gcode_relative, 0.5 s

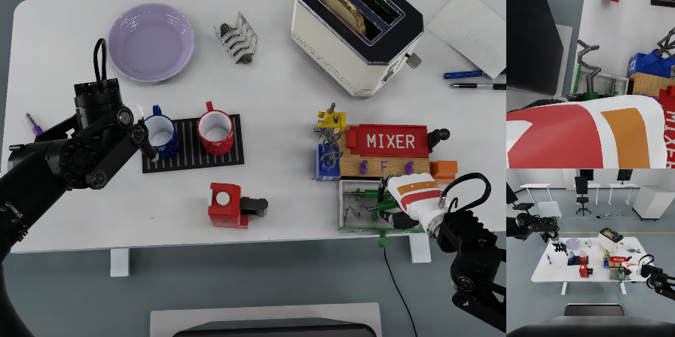R 343 -212 117, -1 49 -87, 99 13 6, 15, tips -49 112 194, -57 150 212, -55 106 159, -75 108 152, -96 111 146. L 427 199 231, -26 -54 -80, 73 43 -53, 22, tips 34 114 188, 39 170 196, 42 129 142, 58 138 132, 77 146 123. Camera 166 35 1075, 26 -1 -97, -3 -100 0

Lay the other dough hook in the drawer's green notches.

T1 G91 G1 X2.8 Y-27.8 Z-45.8 A-0.2 B8.5 C-14.5 S0.0
T2 G91 G1 X15.0 Y50.1 Z-27.2 A16.5 B-7.6 C-11.6 S27.1
